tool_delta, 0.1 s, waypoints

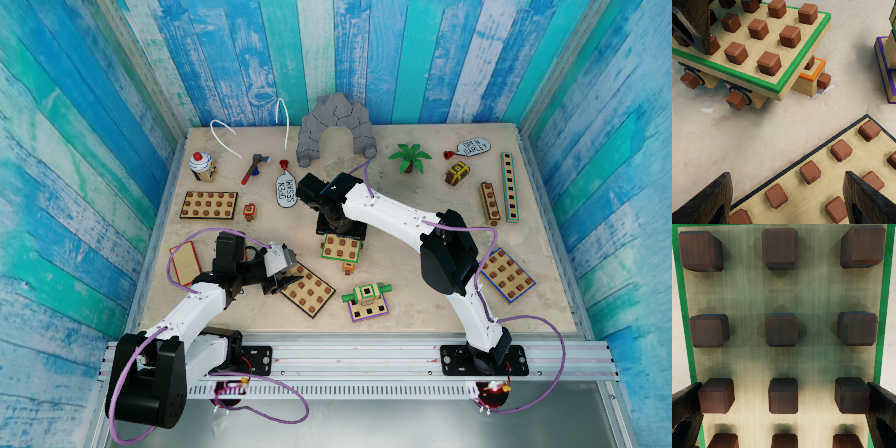R 1 852 462, 9 97 24, 98 -4 -20, 77. L -124 864 366, 79 52 34, 33 11 -94, 59. Camera 943, -2 87 49, 100 2 0

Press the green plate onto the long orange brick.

R501494498504501502459 L499503501498499499501
